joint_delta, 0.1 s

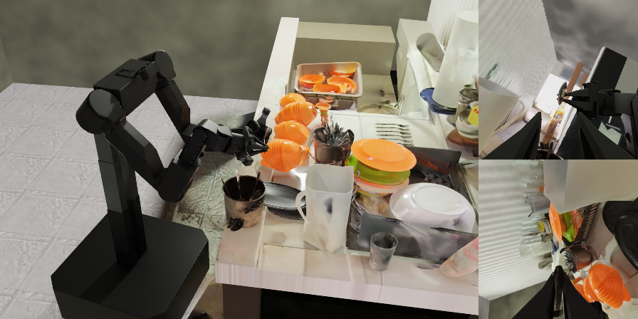R joints -49 0 6 -105 -87 -86 33, 571 -81 299, 77 53 -36, -36 -10 -93, 8. L joints 25 -4 -5 81 70 -43 -24, 516 70 267, 49 -69 54, -86 -25 45, 39. Camera 965 -1397 1189, -29 77 -56, 94 35 0

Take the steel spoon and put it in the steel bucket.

R502498503496499502501492 L504505498496501501501501
